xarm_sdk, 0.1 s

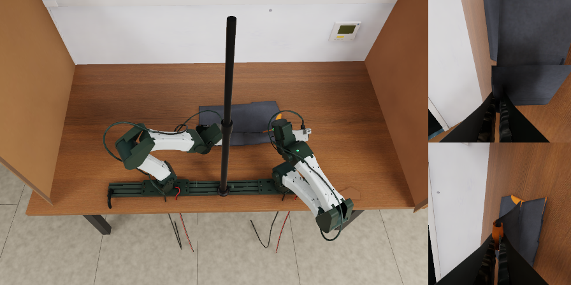R 192 -246 190, 86 -17 -49, -51 -14 -85, 11. L 231 86 115, 82 4 -57, -58 5 -82, 12. Camera -556 45 1240, 54 0 -84, -1 -100 0
right.set_servo_cartesian([192.3, -246.3, 190.4, -120.1, -12.0, -94.1])
right.set_gripper_position(101)
left.set_servo_cartesian([230.9, 86.1, 114.6, -125.1, 3.4, -89.9])
left.set_gripper_position(106)

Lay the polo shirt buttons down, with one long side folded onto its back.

right.set_servo_cartesian([212.7, -247.5, 160.9, -120.8, -11.8, -95.6])
right.set_gripper_position(0)
left.set_servo_cartesian([245.9, 83.6, 93.8, -137.6, 0.5, -89.7])
left.set_gripper_position(0)
